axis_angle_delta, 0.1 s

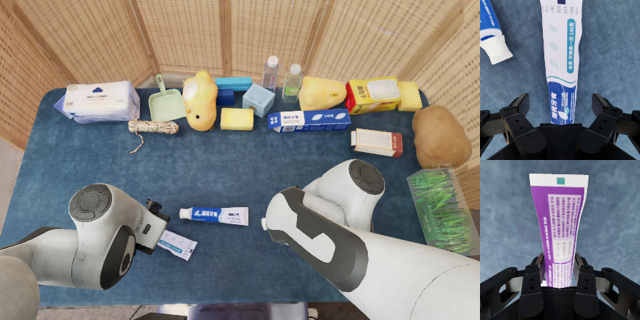R 384 -120 80, -6 23 -97, -95 -33 -2, 34. L 322 261 53, 0 0 -100, -95 32 0, 78. Camera 235 9 837, 38 2 -93, 9 -100 1

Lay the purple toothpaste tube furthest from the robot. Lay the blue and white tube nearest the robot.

right rotation: 0.63 0.29 0.72 0.1; gripper: 0.0
left position: -0.3 -0.1 -2.6; rotation: -0.01 -0.10 0.99 0.7; gripper: 7.9
